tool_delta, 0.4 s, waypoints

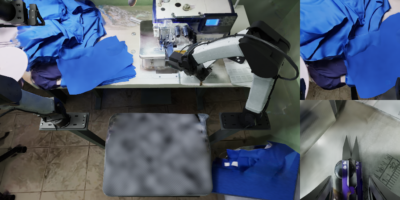R 255 725 471, 54 72 44, 63 0 -77, 41. L -437 450 491, 1 89 46, 100 -2 2, 98. Camera 748, -1 92 39, 100 1 0

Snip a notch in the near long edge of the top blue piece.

R493503509499501500501 L500500500
